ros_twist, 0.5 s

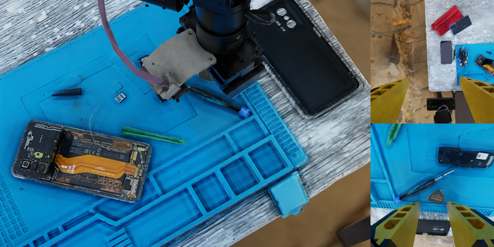R 292 -156 27, -2 -2 -100, 99 10 -2, 49. L 275 443 307, 46 -1 -89, -2 -100 0, 94. Camera 56 30 667, 28 -16 -95, -50 -87 0

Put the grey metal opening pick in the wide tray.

right_twist: {linear: {x: -0.001, y: 0.000, z: -0.016}, angular: {x: 0.00, y: 0.00, z: 0.00}}
right_gripper: {position: 0.043}
left_twist: {linear: {x: 0.000, y: 0.000, z: 0.000}, angular: {x: 0.00, y: 0.00, z: 0.00}}
left_gripper: {position: 0.094}
